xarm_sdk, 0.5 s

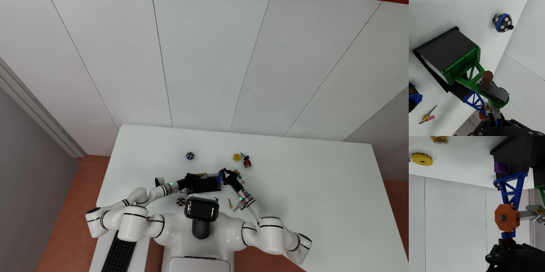R 353 -92 202, 76 65 0, -65 76 0, 11. L 312 41 172, 51 -78 -36, 70 13 71, 10. Camera -161 6 1423, 51 2 -86, 8 -100 3
right.set_servo_cartesian([353.3, -91.6, 202.1, -135.4, 89.6, -94.5])
right.set_gripper_position(152)
left.set_servo_cartesian([311.8, 40.6, 171.9, 117.0, 37.6, 50.7])
left.set_gripper_position(135)

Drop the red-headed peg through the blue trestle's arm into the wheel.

right.set_servo_cartesian([353.3, -91.0, 202.6, -232.4, 89.9, -191.5])
right.set_gripper_position(358)
left.set_servo_cartesian([312.0, 40.5, 172.0, 117.0, 37.6, 50.7])
left.set_gripper_position(340)
